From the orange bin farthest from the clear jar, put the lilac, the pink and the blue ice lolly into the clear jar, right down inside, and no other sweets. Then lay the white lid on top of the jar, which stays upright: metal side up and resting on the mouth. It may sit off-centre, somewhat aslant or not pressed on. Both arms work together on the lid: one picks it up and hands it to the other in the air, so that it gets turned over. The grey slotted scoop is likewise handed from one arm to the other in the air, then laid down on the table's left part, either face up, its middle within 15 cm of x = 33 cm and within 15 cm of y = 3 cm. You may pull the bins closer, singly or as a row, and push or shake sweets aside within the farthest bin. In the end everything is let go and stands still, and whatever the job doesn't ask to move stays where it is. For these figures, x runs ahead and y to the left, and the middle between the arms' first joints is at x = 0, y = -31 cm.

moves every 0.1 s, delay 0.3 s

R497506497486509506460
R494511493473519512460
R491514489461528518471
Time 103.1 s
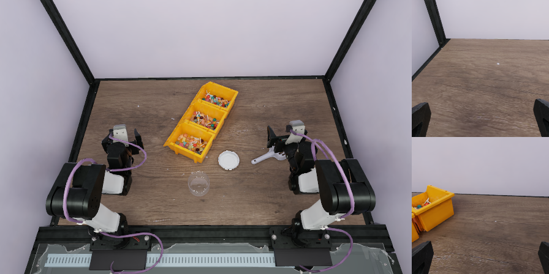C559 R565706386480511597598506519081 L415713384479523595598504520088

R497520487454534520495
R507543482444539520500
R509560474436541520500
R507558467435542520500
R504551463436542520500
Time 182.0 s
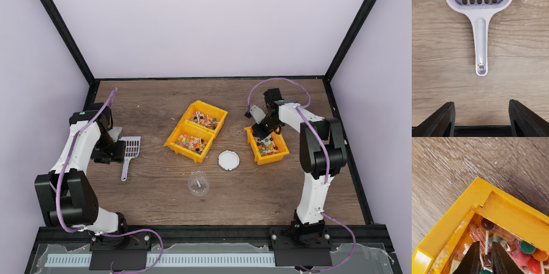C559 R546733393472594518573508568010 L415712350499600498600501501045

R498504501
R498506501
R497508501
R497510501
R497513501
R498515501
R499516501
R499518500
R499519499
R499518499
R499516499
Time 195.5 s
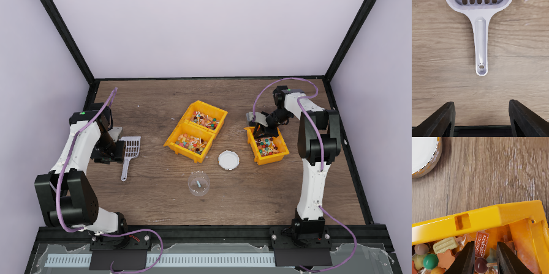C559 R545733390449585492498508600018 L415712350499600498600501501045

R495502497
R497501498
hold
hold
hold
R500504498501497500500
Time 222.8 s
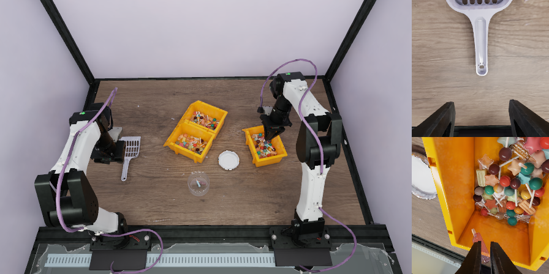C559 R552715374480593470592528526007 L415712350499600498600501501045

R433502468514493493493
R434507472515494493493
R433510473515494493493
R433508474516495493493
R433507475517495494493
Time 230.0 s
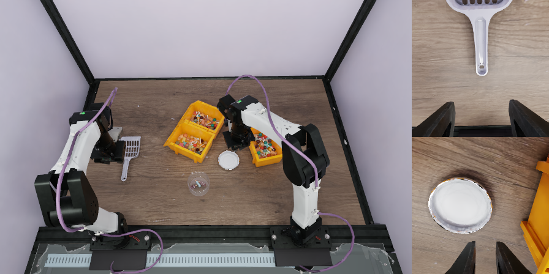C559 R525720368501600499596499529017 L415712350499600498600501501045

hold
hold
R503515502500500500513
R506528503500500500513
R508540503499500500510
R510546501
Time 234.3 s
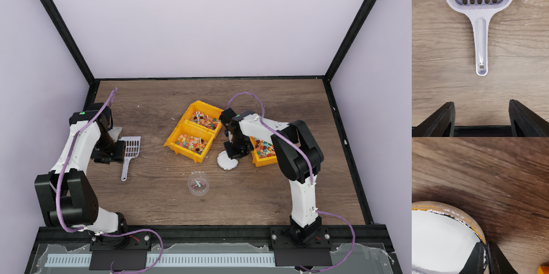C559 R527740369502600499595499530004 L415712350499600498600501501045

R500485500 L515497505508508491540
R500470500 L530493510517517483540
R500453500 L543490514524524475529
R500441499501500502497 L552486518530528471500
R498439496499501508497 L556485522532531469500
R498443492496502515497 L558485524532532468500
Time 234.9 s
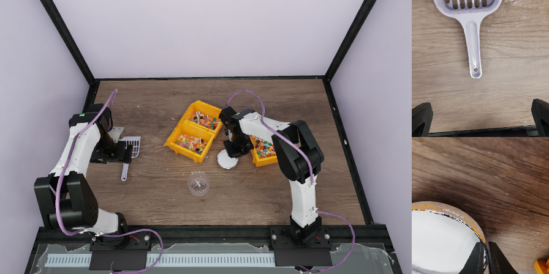C559 R526735370501600499595499530004 L420711351508599506599492492085

R492455490491504529497 L559483526533533467500
R486465489489505541497 L559479526535533466500
R477471490488505551497 L559477525536533465500
R469475490489504558497 L560473524538533465500
R462473493491504564497 L560470523539533465500
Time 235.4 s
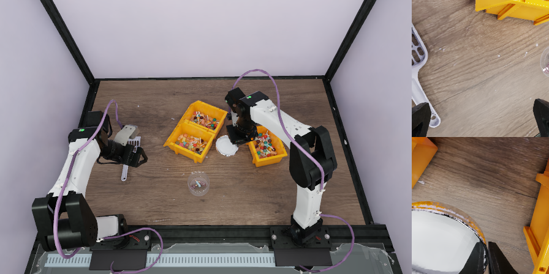C559 R525713371475597498594525522004 L439709356550582527581467451087

R458469497493504567497 L560471522538534465500
R458463501495505569497 L560471519538535464500
R459456504496506570497 L558469518538534464500
R460454505498506565497 L556467514538533464500
R461451507500504559497 L554464512538533465500
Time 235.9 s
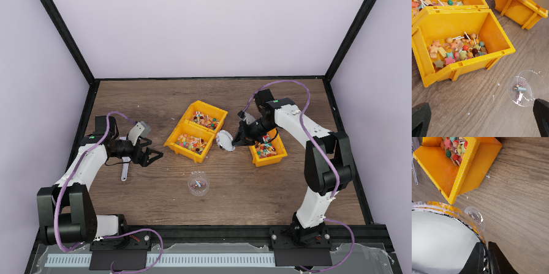C559 R518710367424565492565576506004 L456706364581551529550466420087

R459453506502503549497 L552464508533529470500
R454457500502501542497 L553466505530527473500
R460465493501498535497 L557471498525523479500
R465473486500496529497 L560476493520519483500
R473477483499495524497 L563479488516516487500
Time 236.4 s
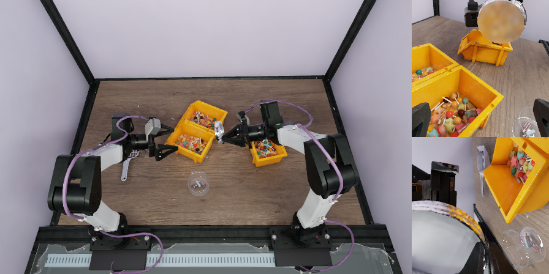C559 R509703372404526502526596499004 L471702371597517517520482404087

R481478483500496520497 L561481487513512490500
R488479485502496515497 L551480493510506493500
R494484488503496510497 L538479503509500495500
R498489492504497506497 L530483507506498496500
R500496493502498504497 L527491507503497498500
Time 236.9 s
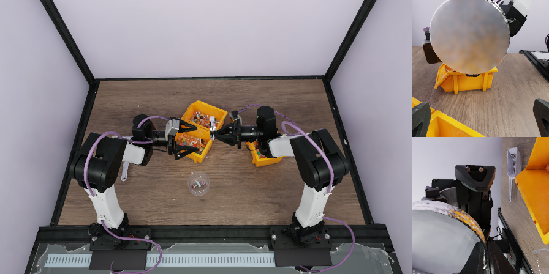C559 R500699371400506502506600495004 L492700367600504499500492400087

R500501494501498502497 L520496504
R500504494 L511497504
R500506495 L505498505
R499505496 L503498504
R499502498 L503498503
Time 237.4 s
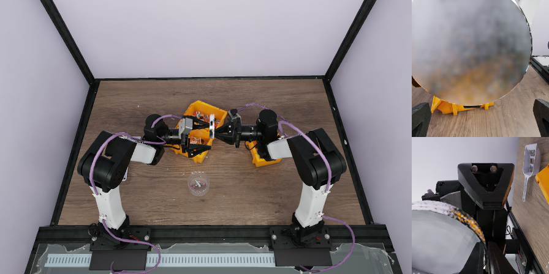C559 R500695370400501500501600498004 L500697369600501501501497400087

L503498503
L503499502
L502499501
hold
L501499499
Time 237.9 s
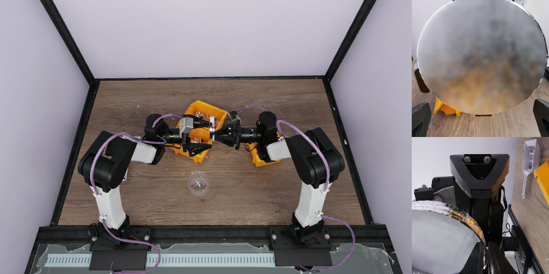C559 R500696369400501499501600498004 L501696370600501502502498400087

hold
hold
hold
L502493498
L503488496
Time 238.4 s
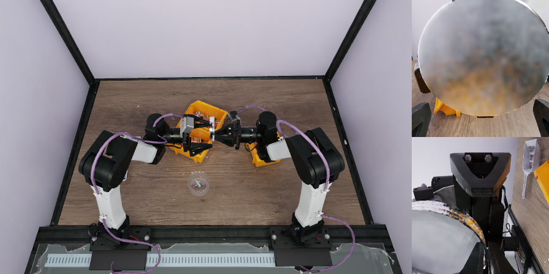C559 R500696369400501499501600498004 L501696370600501502502497400087

L504482496
L502476497
L500469498
L499467499
L499476499
L499485498
L498492498
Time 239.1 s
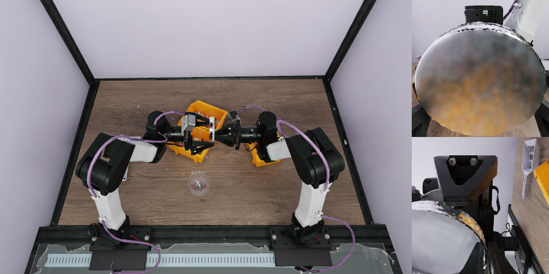C559 R500697369400501499501600497004 L502690369600501502502497400087

L498494498
L498493498
L498492497
L498492498
L499493498
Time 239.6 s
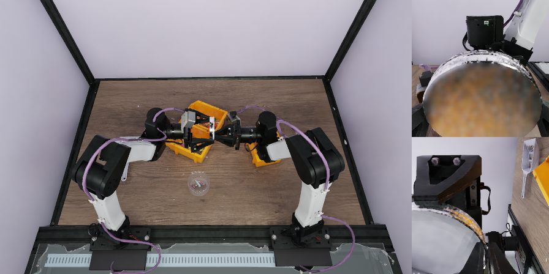C559 R500697369400501499501600497004 L502689369600502502502496400087

L499496499
hold
hold
hold
L500500499501501500483
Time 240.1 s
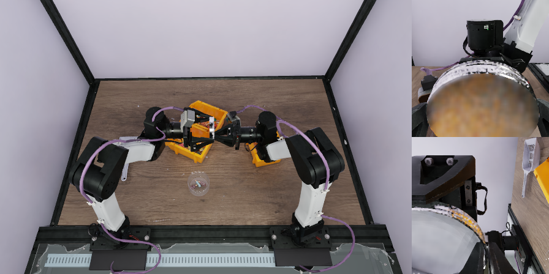C559 R500696369400501499501600498004 L502687369600501503503497400087

L500500499501501500483
L500500499501501500485
L500500499501501500485
L500500499501501500485
hold
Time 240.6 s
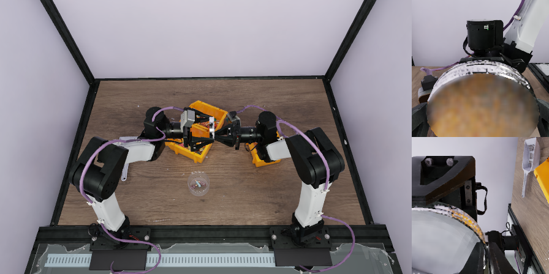C559 R500696369400501499501600498004 L502687369600501503503497400086

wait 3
R501500500501500500519
R501500500501500500519
R500500500500500500517
L500500502
L500500504
L500501504
R518499500500501500500 L496501503
R536499500 L493501503
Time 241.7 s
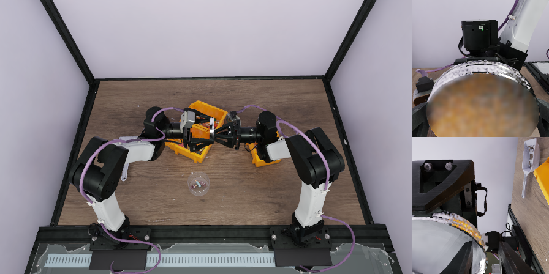C559 R501696370400501500501600498021 L502686368600501500500498400086

R554497499500508500500 L485504499497496505490
R564495496501514500500 L478507494495495510490
R567491492501523500500 L473516483490491523490
R568488493502530500500 L472527473485487535490
R571488497502537500500 L474545464478483548490
R573489502501542500500 L474558460473479558490
R550496504498530501500 L472566453470477567490
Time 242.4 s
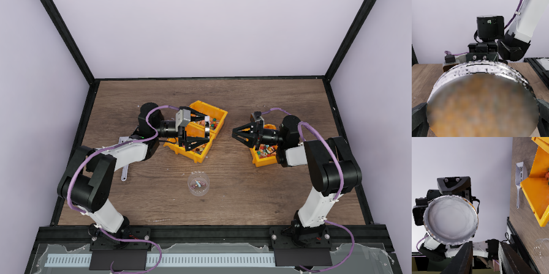C559 R527693370404501528501600499021 L496683365599514508508499400086

R527504505496518501500 L467568443468476573490
R508512505493507502500 L459568439468475577490
R502516503491503502500 L451566440469473579490
R501515501492501502500 L446564445471473575490
R500514499493501501500 L443564454473472570490
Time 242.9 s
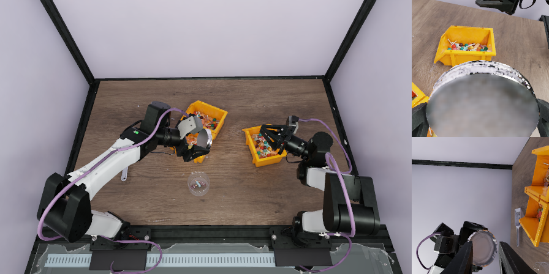C559 R543687371417498556501600505021 L495693352572568515531488406086

R500513499494500501500 L446562465479476558490
R499508499496500501500 L454552472485480545490
R499503499 L465533483492486529490
L476517490496490518490
R499499499 L482510493497494512490
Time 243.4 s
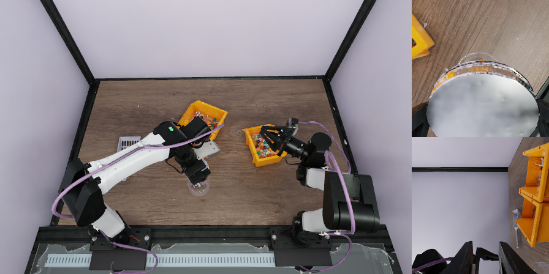C559 R543691371418501557500600499021 L484711338511599502556495418086

R499498499 L486509493497496509490
R499498499 L488508493497497508490
R499498499 L490508494497497507490
R499498499 L491508494497498506490
R499498500 L493506495498499505490
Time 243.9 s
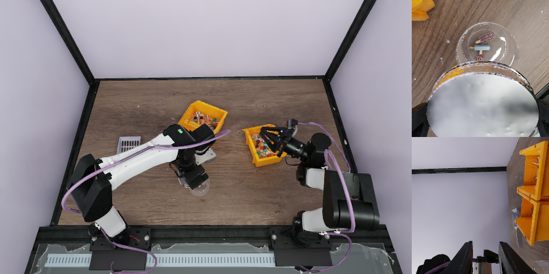C559 R543692371418501557500600498021 L482713337504600502561499421086

R500498500 L496504497499500503490
L497502497
L498502498
L499502499
L499502499
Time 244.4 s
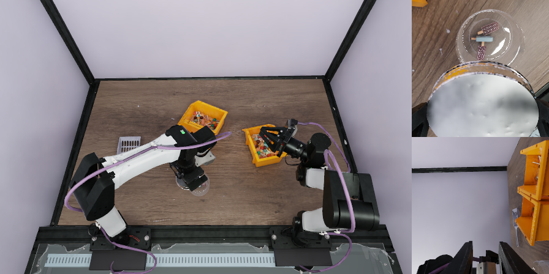C559 R543691371417501556500600498021 L480714336499600500562501422086

hold
hold
hold
L501499501
hold
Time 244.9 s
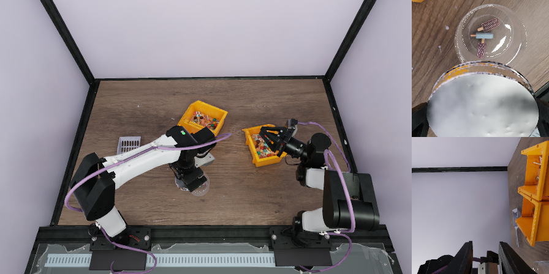C559 R543691371417500556500600499021 L479715336498600499562501422086

L508509502504500494490
L516519504508500488490
L520524505511500485490
L526519509514500482490
L529510514513499482490
L527507516511499485490
L523503516508498488490
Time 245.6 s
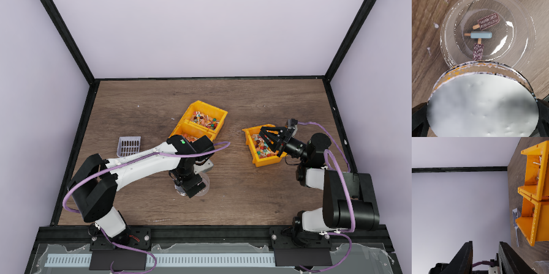C559 R543691371417500556500600499021 L480725334503600503561501421086

L519502514506499491490
L517501512505499494490
L515501511503499495490
L514501510502499498490
L515501510
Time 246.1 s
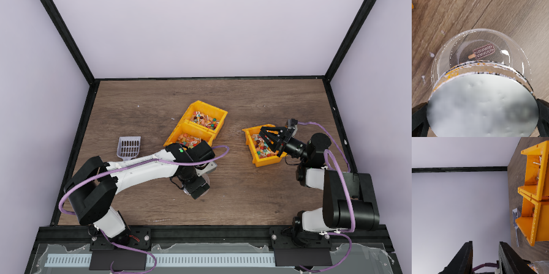C559 R543691371417500556500600499021 L485727337511599511562501421086

L515503510498499500490
L512504507496499503490
L509506505494499506490
L504508501492499508490
L500507499491499510490
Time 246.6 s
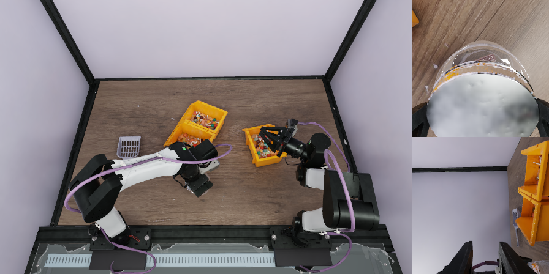C559 R543691371417500556500600499021 L487728339511599511562502422086

L500506499491499510490
L499505499492499507490
L499503499495499504490
L499502499497499501490
L500502498
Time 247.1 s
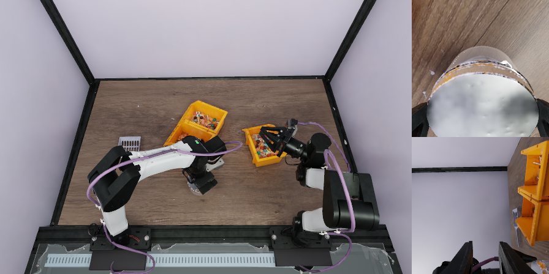C559 R543691371417500556500600499021 L489730340499600502562502421086

L499502499497499501490
L499502499
L500502499
L500502498
L501502497
L500502497
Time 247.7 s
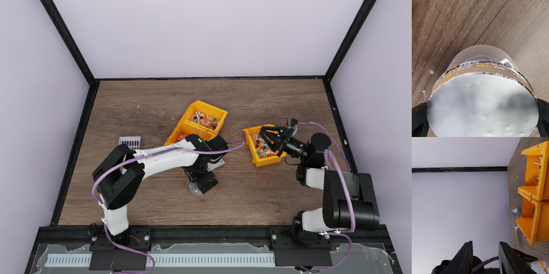C559 R543691371417500556500600499021 L489730340498600501562503421086

L501502498
L501502498
L501502498
L501502498499500499514
L500502497
L500502497
L500502497
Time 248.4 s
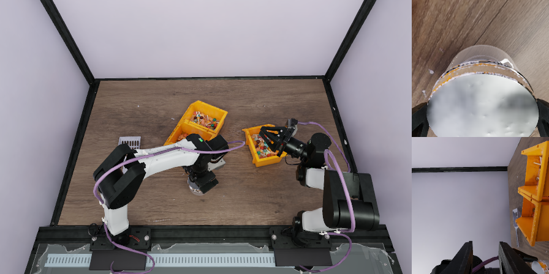C559 R543691371417500556500600499021 L489730340497600501562503421086

L500502498
L500497504
L502491508505500499500
L501491508505500499500
L498490505505500499500
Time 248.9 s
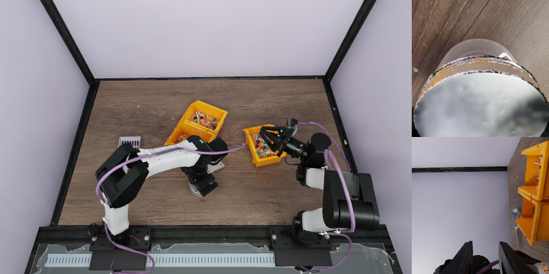C559 R543691371417500556500600499021 L488733337497600495562498422087

L495490503505500499500
L489489498505500499500
L483489493505500499500
L481482492505500499500
L482475492505500499500
L487461496504500499500
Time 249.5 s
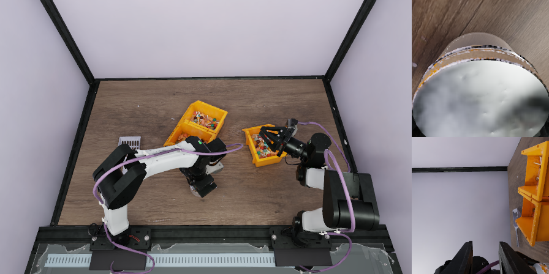C559 R543691371417500556500600499021 L485732335497600495562498422087

L486452495503500501500
L488442497502500502500
L491433499503500502500
L492448500502500502500
L489468498502500504500
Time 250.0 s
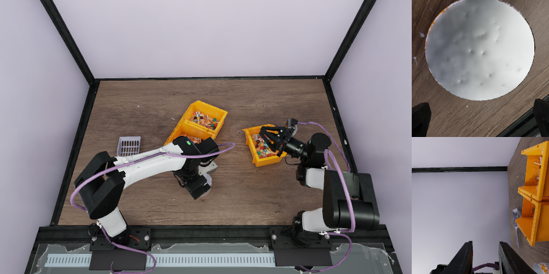C559 R543691371417500556500600499021 L483718333501600498562498422087

L487487497500500505500
L489493498501500504500
L493493502502500502500
L495493503503501502500
L497493503503501501500
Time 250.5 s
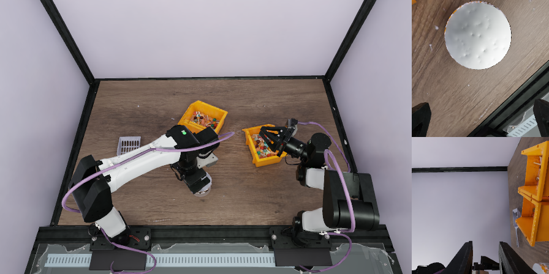C559 R543691371417500556500600499021 L481709332499600497562498422087

L499494503
L500495503
L500497502
L501498501
hold
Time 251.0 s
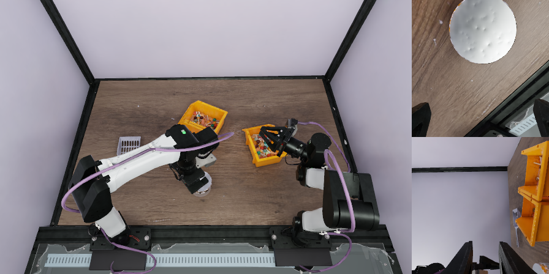C559 R543691371417500556500600499021 L480708332498600499562501422087

hold
hold
hold
hold
hold
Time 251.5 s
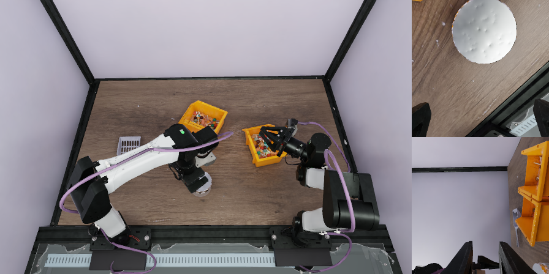C559 R543691371417500556500600499021 L480707333498600499562501422087

hold
hold
hold
hold
hold
